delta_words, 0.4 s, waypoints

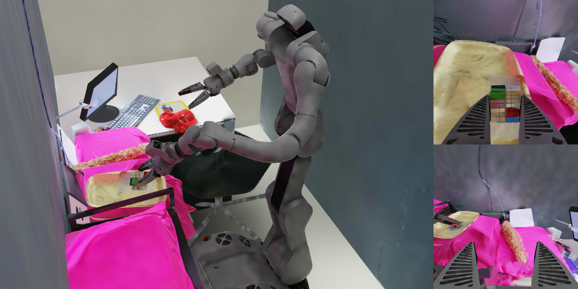R -142 1070 1918, -86 36 -36, -39 -1 92, 119. L -303 1196 1520, -70 69 20, 0 -27 96, 63. Base. Camera 1276, 0 56 83, 100 0 0

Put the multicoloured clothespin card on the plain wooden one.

R right 0 close 1 L right 1 down 7 near 1 tipaway 0 open 15 B499500500
